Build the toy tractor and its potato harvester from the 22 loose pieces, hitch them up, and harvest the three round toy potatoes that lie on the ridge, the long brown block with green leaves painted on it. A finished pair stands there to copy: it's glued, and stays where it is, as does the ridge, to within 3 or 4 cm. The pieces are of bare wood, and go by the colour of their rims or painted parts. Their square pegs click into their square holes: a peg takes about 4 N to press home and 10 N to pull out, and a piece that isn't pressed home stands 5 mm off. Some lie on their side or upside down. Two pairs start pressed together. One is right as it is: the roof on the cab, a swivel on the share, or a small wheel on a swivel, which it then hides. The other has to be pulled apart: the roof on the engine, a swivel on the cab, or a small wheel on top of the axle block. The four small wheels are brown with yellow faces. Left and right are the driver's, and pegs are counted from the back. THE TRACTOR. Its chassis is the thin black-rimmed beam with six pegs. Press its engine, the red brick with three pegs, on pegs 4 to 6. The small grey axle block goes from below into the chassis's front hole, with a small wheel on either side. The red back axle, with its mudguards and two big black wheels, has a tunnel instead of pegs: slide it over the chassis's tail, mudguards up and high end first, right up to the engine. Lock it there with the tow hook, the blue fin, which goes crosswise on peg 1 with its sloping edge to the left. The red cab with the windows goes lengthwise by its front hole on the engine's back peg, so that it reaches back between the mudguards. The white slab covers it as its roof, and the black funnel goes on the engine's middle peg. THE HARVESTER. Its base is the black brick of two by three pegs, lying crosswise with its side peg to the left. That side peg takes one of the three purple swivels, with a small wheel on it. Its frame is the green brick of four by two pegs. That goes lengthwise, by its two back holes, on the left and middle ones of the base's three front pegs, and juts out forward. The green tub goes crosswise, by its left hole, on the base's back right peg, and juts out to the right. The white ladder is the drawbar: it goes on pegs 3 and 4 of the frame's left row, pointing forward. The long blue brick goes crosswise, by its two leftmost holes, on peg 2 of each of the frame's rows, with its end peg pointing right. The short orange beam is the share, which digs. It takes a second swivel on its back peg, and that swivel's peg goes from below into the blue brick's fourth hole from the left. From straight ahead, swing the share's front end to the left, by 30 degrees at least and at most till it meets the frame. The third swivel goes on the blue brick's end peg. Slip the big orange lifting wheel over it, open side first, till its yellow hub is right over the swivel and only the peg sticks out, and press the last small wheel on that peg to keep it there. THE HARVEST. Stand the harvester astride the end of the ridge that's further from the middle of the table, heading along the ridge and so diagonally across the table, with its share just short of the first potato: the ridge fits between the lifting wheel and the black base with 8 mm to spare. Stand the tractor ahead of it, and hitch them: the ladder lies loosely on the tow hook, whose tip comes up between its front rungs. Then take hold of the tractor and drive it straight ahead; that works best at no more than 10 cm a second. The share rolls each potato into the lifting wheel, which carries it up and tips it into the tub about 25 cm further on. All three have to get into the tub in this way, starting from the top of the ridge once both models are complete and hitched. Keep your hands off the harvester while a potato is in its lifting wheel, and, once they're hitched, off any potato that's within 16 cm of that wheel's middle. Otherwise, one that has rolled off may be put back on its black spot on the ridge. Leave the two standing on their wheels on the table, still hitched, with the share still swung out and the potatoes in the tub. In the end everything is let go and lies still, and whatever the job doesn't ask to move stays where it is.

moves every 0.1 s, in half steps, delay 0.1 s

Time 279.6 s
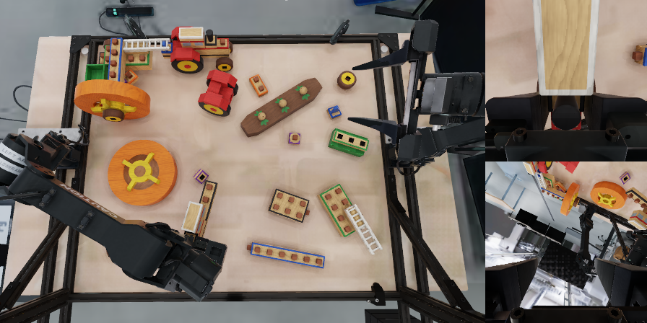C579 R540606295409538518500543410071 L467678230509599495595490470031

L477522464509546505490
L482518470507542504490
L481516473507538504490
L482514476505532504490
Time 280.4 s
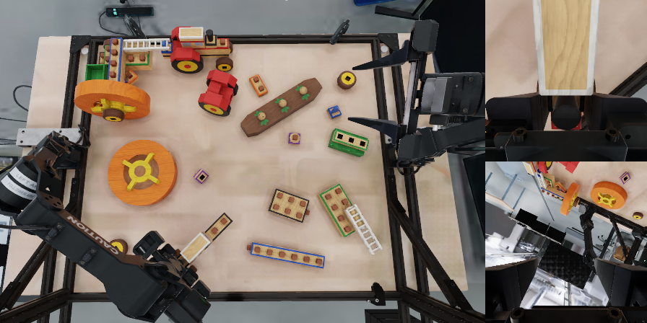C579 R540606295409538518500543410071 L460684220502600500570498428031

hold
hold
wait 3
R494500498499500498500
R479508500498502493500
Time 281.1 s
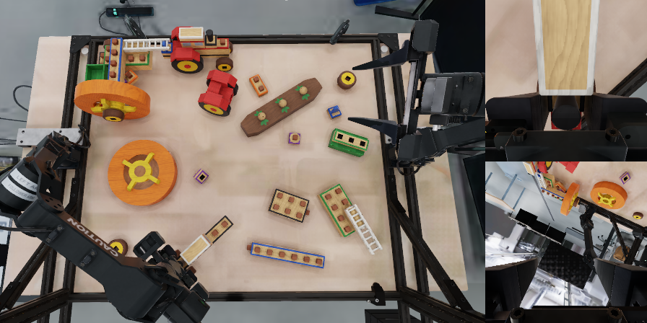C579 R540606295409538518500543410071 L460684219502600500568499426031

R458516502495504490500
R440524505489506486500
R422536509486510483500
R408550515485512481500
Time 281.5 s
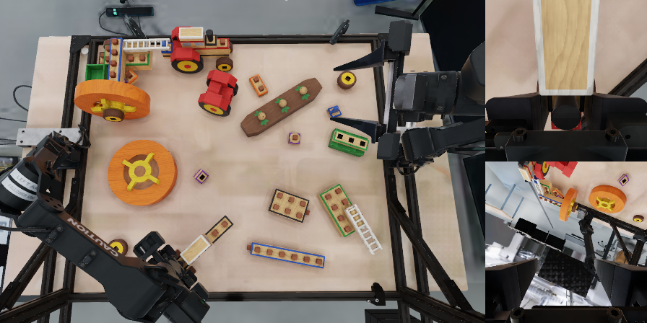C579 R531610296413546519500538408071 L460684219502600500568499426031

R397566524481516478500
R392582533478518475500
R394596540476518474500
R399608547476520474500
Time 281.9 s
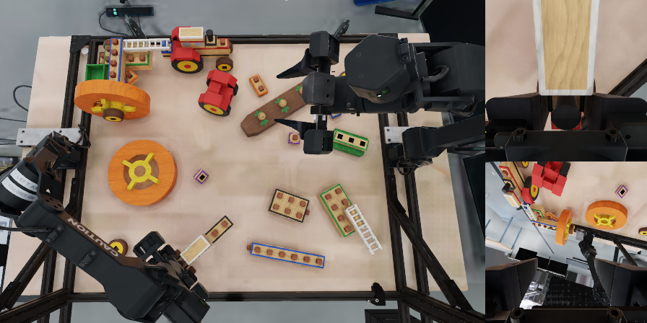C579 R511625301425562521495526404071 L460684219502600500568499426031

R405618553476522476500
R416624559475522478500
R430626561475522478500
R446622557478520481500
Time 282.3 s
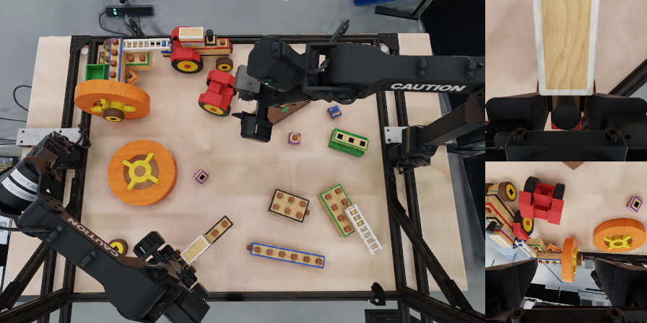C579 R492652314441579519481509402071 L460684219502600500568499426031

R460612551480518484500
R471596542483516487500
R482572532488512490500
R492544519493508494500
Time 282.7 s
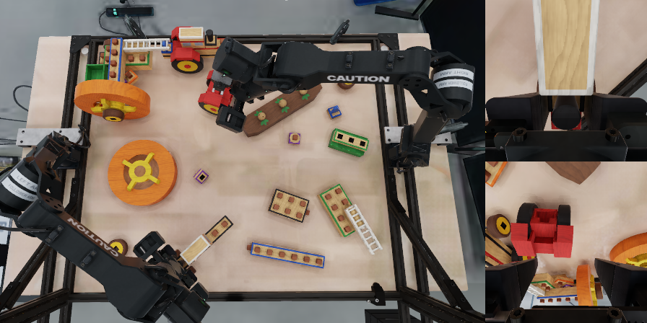C579 R486670322451586516471501404071 L460684219502600500568499426031

R496516507
hold
hold
hold
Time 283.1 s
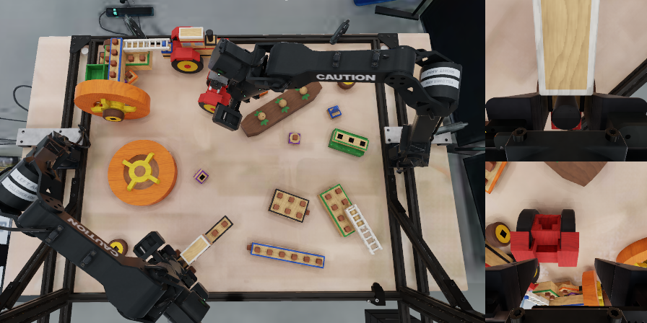C579 R485674323453587516469500405071 L460684219502600500568499426031

hold
R498506501500500500484
R495512503500500500484
R493512502500498500489
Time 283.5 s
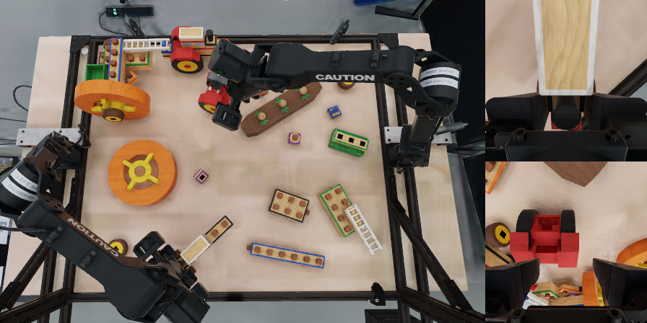C579 R485675323453587515469500405061 L460684219502600500568499426031

R496512501
R493508502
R494508500
R494506500
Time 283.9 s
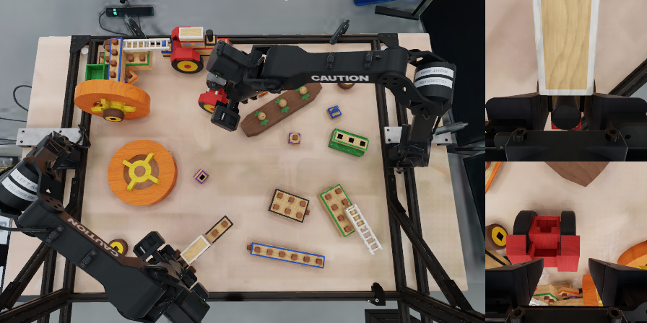C579 R484677324453587515469500405055 L460684219502600500568499426031

R496506501
R495508503
R495508503
R495508503
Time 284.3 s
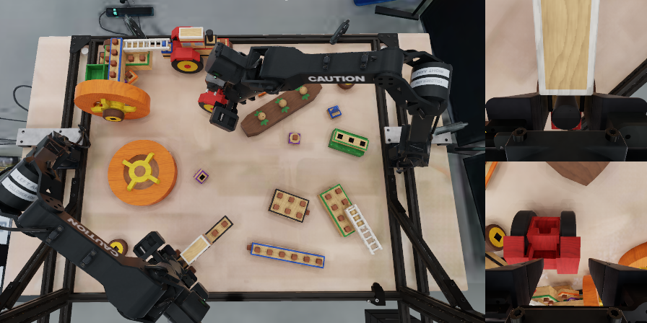C579 R483679324453587515469500405055 L460684219502600500568499426031

R494506500
R494508500
R496508501
R496506501
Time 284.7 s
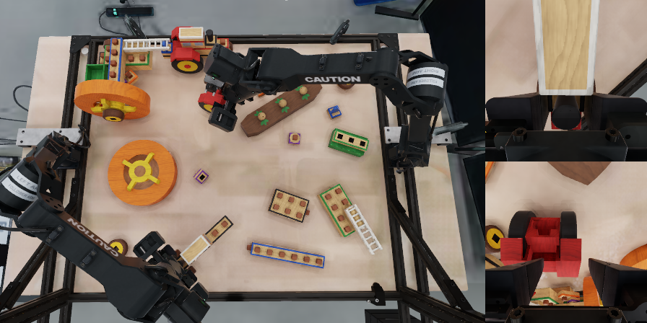C579 R482680324453587515469500405055 L460684219502600500568499426031

R498504499500500500460
R499500498500500500460
R498500499500500500460
R500500500500500500470
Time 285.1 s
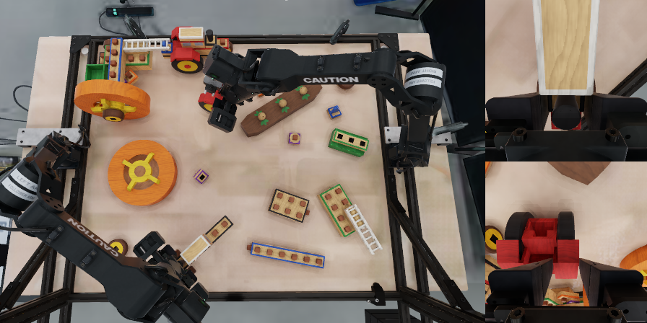C579 R482681324453587515469500405031 L460684219502600500568499426031

R500498500500500500470
R500500500500500500470
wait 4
R502470499
R502440499
R500452500
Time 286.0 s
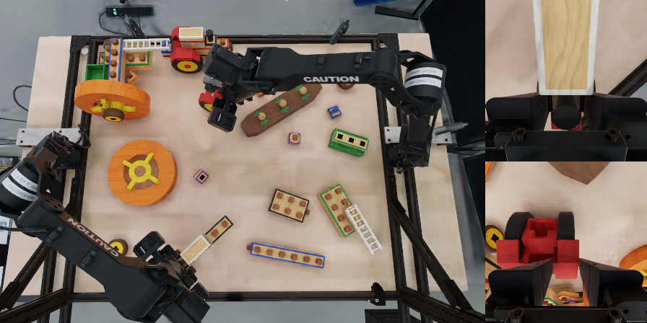C579 R482678324454587515469500405031 L460684219502600500568499426031

R498478501
hold
hold
hold
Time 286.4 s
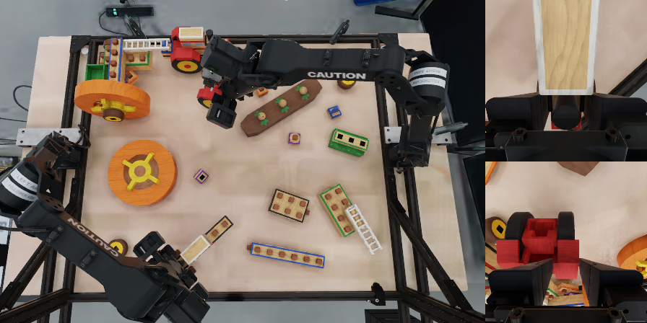C579 R482674324453587515469500405031 L460684219502600500568499426031

hold
R500496479500492500490
R499486416501470498490
R509478340501442498490
R531472280501416498490
R558468254500404500490
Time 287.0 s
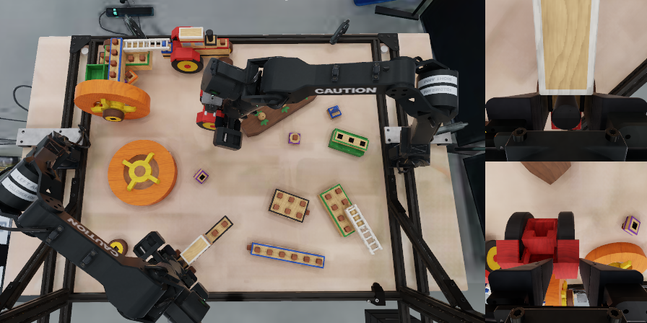C579 R483671303452588502496500400031 L460684219502600500568499426031

R585468260500402500490
R600472294499410502490
R594476342499428502490
R566486403499454502490
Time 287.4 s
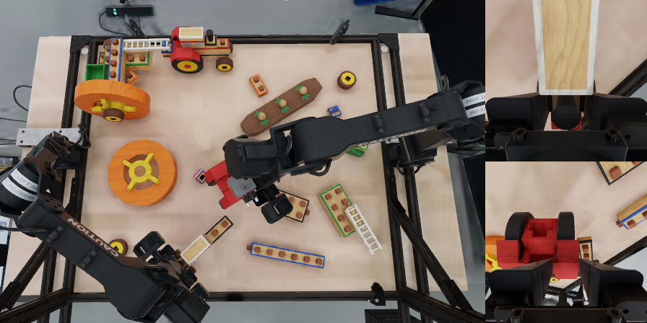C579 R499664259460587472557499418031 L460684219502600500568499426031

R528494462499482502490
R506500495
hold
hold
